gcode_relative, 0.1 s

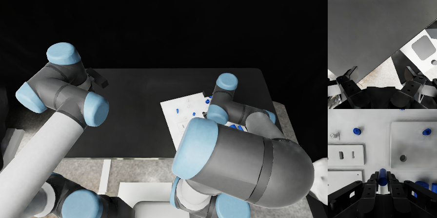R 413 -263 81, 0 0 -100, 28 -96 0, 15. L 326 253 288, -4 2 -100, -66 -75 1, 85. Camera -81 -32 942, 54 1 -84, 0 -100 -1

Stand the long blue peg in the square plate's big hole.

T1 G91 G1 X-18.6 Y11.2 Z-3.5 A0.0 B0.0 C0.0 S0.0
